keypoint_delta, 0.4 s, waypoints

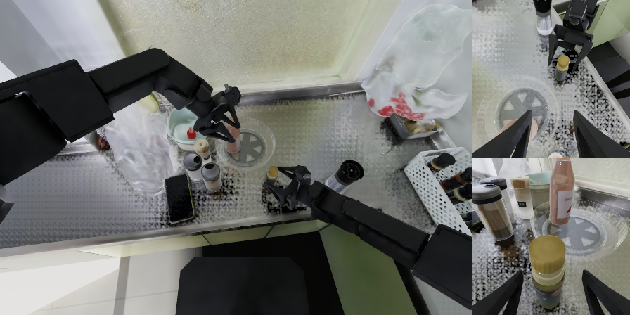R 114 579 259, -73 29 62, 64 0 76, 65. L -9 441 325, 67 70 -22, -31 0 -95, 45. Base. Camera 639, 0 87 49, 100 0 0

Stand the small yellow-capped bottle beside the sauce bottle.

R491508508528503532474504467 L500500500501500504498500496
